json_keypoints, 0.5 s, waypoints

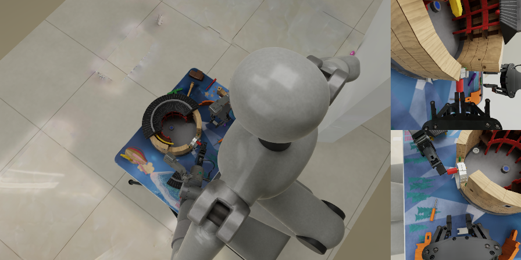R 235 -127 84, 5 64 -77, 100 -7 0, 26. L 213 -7 63, 40 -76 -52, 5 -55 84, 1. Camera 14 285 1431, 19 -23 -95, -78 -63 0
{"right": {"points": [230.1, -204.3, 175.8, 212.3, -125.8, 83.7, 258.6, -129.0, 83.8]}, "left": {"points": [165.5, 83.5, 125.0, 213.7, -13.2, 71.8, 212.7, -1.6, 53.9]}}

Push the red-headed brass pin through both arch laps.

{"right": {"points": [230.1, -204.3, 175.8, 212.3, -125.9, 83.7, 258.7, -129.1, 83.8]}, "left": {"points": [162.3, 79.7, 124.6, 210.3, -16.9, 71.0, 209.2, -5.2, 53.1]}}
